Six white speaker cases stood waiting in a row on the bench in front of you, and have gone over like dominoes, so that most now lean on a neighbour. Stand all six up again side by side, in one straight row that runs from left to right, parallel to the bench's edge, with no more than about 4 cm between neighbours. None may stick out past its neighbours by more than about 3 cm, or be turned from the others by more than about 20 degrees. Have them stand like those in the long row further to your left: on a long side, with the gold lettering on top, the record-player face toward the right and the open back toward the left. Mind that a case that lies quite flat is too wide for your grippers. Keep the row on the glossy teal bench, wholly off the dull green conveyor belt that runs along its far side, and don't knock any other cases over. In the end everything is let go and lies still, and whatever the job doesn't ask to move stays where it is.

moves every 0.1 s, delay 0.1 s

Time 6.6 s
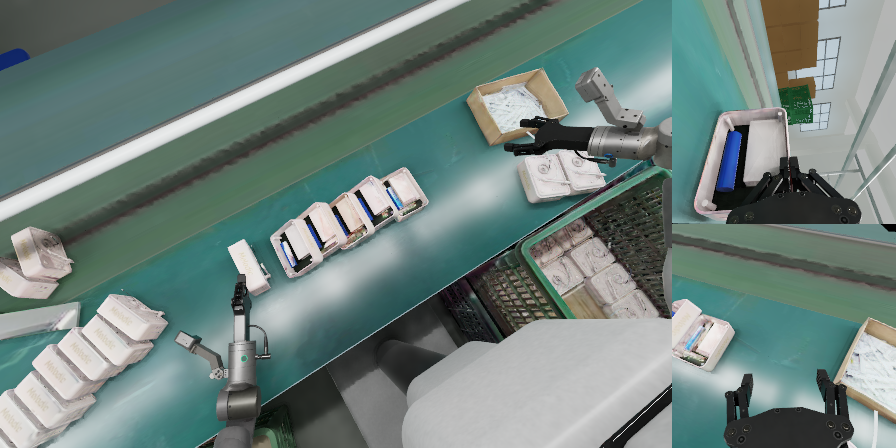C573 R606654353436561547561503580072e654629244 L451680278491503600506400504002e469621155

L498500500500499500516
L497499500500499500516
L497499498500500500525
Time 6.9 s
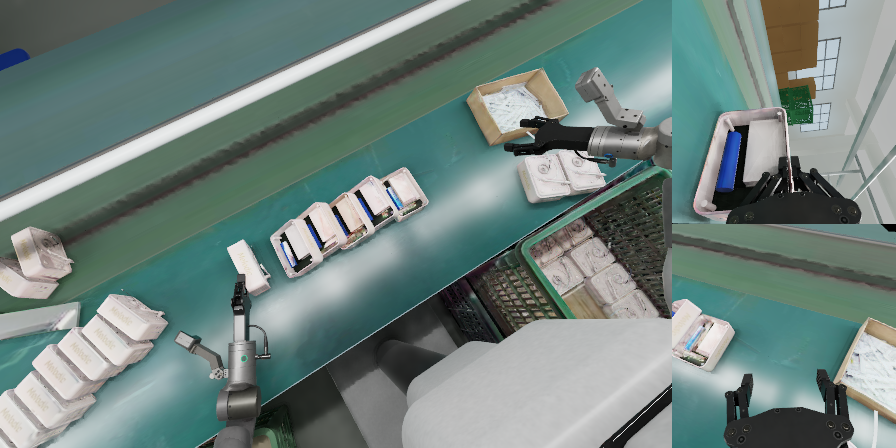C573 R606654353436561547561503580072e654629244 L451680278490503599506400504009e468621155

L497500496500500500516
L499500487500500500509
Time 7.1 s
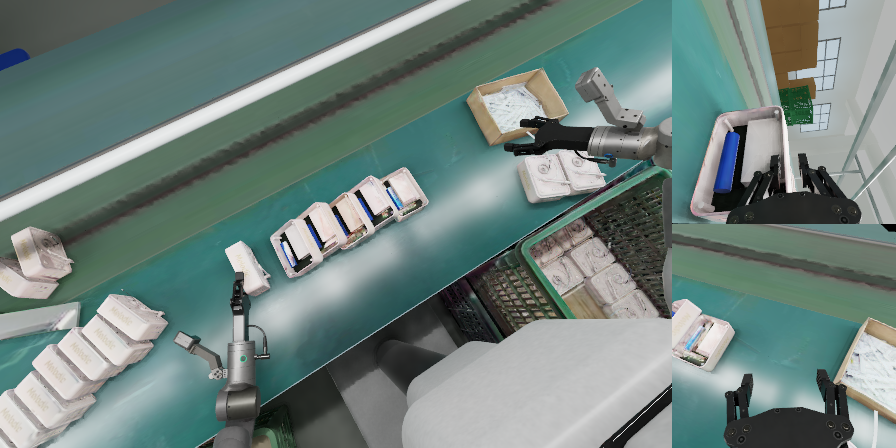C573 R606654353436561547561503580072e654629244 L450679277490503599506400503028e468621154

L501501477
L506496469497500503500
